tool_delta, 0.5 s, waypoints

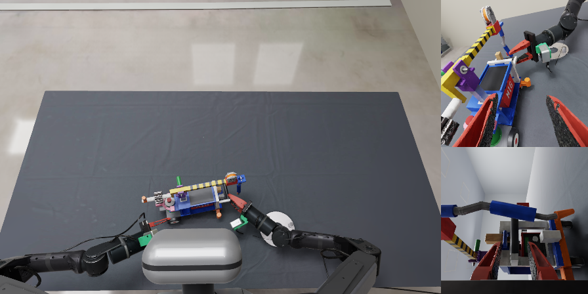R 60 1096 335, -79 -1 62, -1 100 0, 36. L -149 992 199, 82 33 46, 37 29 -88, 49. Camera 1208, 2 89 45, 100 -2 0

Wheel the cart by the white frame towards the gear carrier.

R499500507500500500501 L500500501501499501501
